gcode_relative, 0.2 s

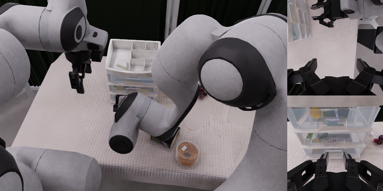R 408 108 107, 86 3 -51, 2 -100 -2, 32. L 325 248 309, -3 2 -100, -100 1 3, 85. Camera -197 3 910, 62 6 -78, 10 -99 0

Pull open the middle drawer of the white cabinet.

T1 G91 G1 X1.3 Y5.1 Z-0.4 A-0.8 B-1.9 C1.3 S32.1
